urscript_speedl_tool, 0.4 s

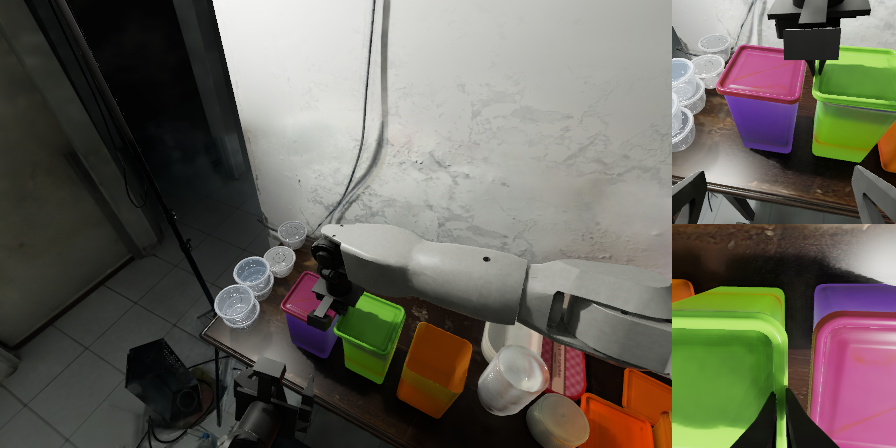R 17 681 408, 10 99 -6, -88 12 45, 6. L -87 619 239, 26 43 86, 96 1 -29, 89. Base. Camera 902, 0 70 71, 100 0 0

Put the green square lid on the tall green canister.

speedl(in_tool([-0.008, -0.009, 0.038, 0.03, 0.01, 0.04]), a=5) # right
rq_move(255) # right
speedl(in_tool([0.000, 0.000, 0.000, 0.00, 0.00, 0.00]), a=5) # left
rq_move(0) # left
set_base([0.000, 0.000, 0.003])
